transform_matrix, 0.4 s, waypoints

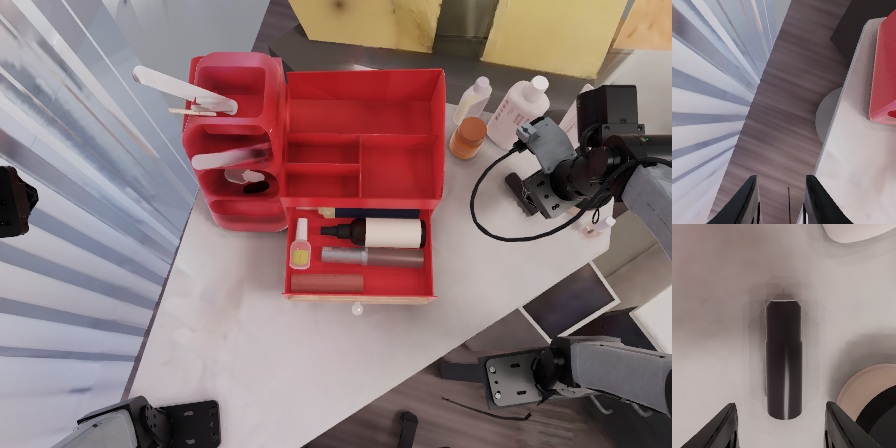R 281 -335 75, 23 3 -97, 42 -90 8, 43. L 282 346 298, 44 -1 -90, -3 -100 0, 24. Camera 57 23 798, 28 -4 -96, -14 -99 0
right matrix: 0.875 0.423 0.234 0.281 0.429 -0.903 0.029 -0.335 0.223 0.075 -0.972 0.075; gripper: 0.043
left matrix: 0.896 -0.026 0.444 0.282 -0.025 -1.000 -0.007 0.346 0.444 -0.005 -0.896 0.298; gripper: 0.024

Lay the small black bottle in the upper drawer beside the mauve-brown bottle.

right matrix: 0.876 0.423 0.233 0.283 0.429 -0.903 0.027 -0.336 0.222 0.076 -0.972 0.067
left matrix: 0.888 -0.031 0.459 0.283 -0.030 -1.000 -0.008 0.346 0.459 -0.006 -0.889 0.303; gripper: 0.023
